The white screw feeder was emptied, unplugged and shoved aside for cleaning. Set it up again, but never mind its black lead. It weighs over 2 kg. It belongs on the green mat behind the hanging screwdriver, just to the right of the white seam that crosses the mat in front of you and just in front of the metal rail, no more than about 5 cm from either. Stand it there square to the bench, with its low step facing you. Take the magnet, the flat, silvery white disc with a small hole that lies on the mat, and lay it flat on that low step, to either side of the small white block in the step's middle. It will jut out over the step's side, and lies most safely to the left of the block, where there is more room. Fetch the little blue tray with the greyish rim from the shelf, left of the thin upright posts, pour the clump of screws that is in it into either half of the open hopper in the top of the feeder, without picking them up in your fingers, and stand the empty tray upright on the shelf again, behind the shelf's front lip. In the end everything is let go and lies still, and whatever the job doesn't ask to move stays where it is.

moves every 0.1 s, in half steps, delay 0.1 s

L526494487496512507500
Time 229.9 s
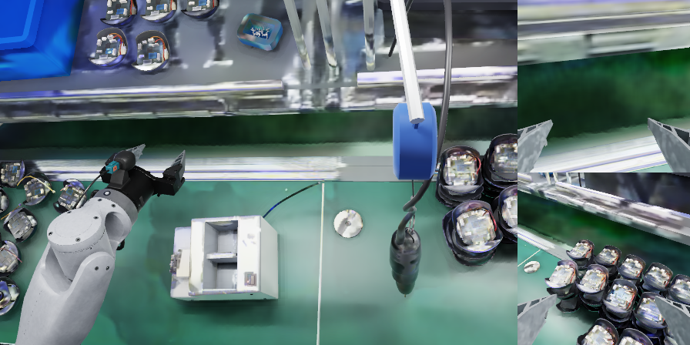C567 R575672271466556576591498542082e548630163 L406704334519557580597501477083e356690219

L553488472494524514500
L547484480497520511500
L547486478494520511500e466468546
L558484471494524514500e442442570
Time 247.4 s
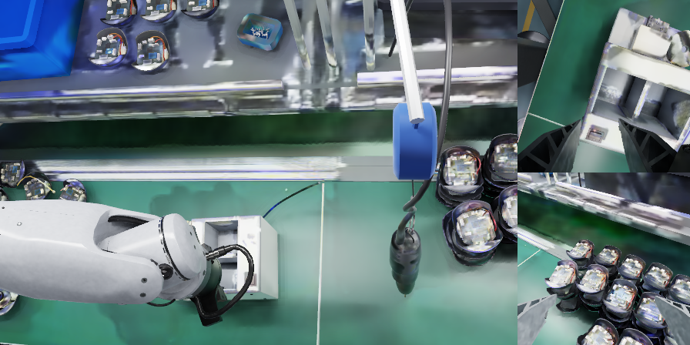C567 R575672271466556576591498542082e548630163 L439697272502600499476501597032e366600273

L488500505503554506500e534430471
L487500507503532506500e518462484
L490500504501508504500
L497500503
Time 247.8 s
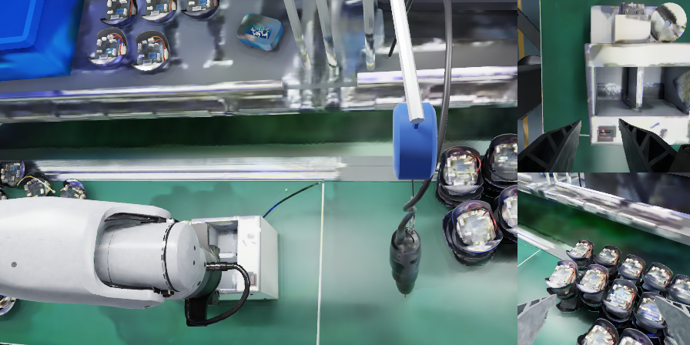C567 R575672271466556576591498542082e548630163 L438696273500600500500500600032e370592270

hold
L497500503
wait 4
L482524492500500506500
L465546480501500510500
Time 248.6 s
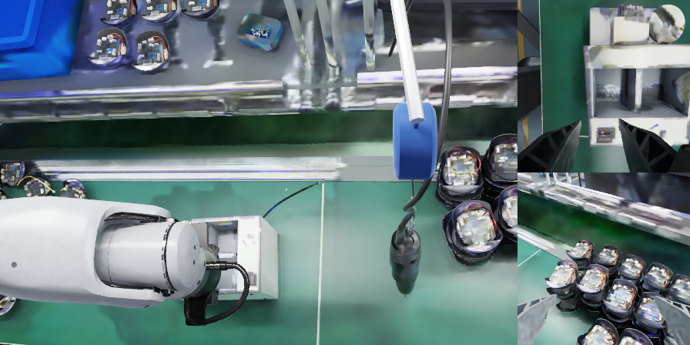C567 R575672271466556576591498542082e548630163 L437698273498600501500499600032e372591270

L470540476497500508500e531480498
L482548484e542482504
L486556500
L489544494
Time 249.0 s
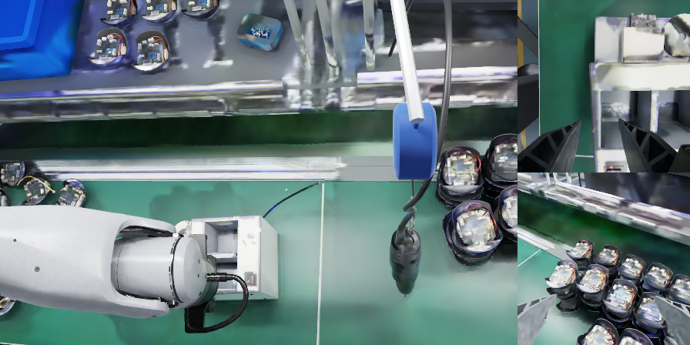C567 R575672271466556576591498542082e548630163 L433707271495600500500500600032e377590271

L495536494e541494508
L499536499e548490507
L491534503
L497530500
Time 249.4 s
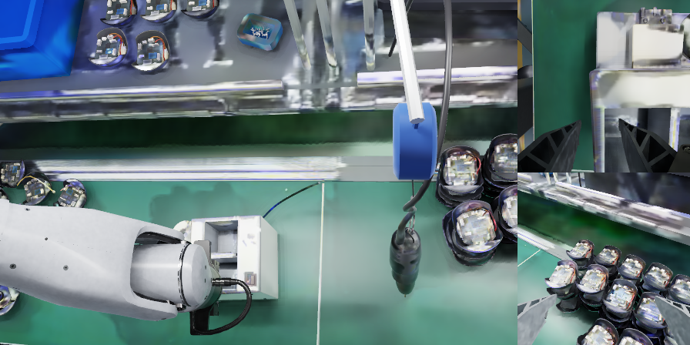C567 R575672271466556576591498542082e548630163 L432715270495600500500500600032e384590274

L499520499
L499516499e523498504
L500516500e524496502
L497514500
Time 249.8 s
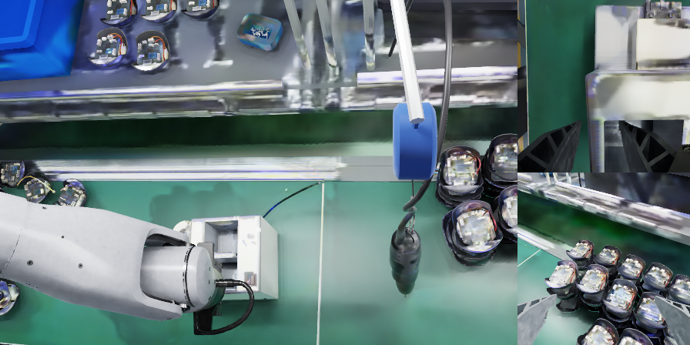C567 R575672271466556576591498542082e548630163 L432719270495600500500500600032e387592276

L499514499
L500514497
L501514499
L500510500500500500468
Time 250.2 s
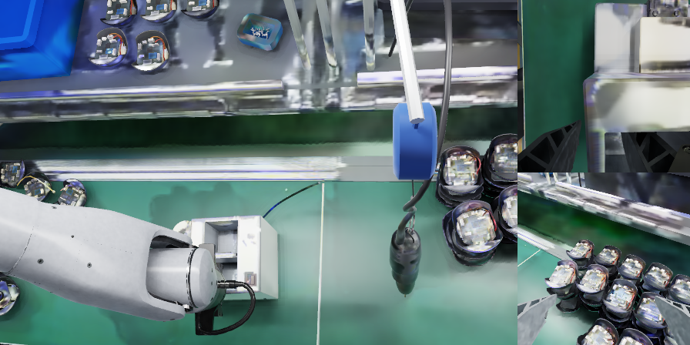C567 R575672271466556576591498542082e548630163 L431722270495600500500500600032e389593277

L500504500500500500468
L500502500500500500482
L501500501501500499493
L501500501501500499493
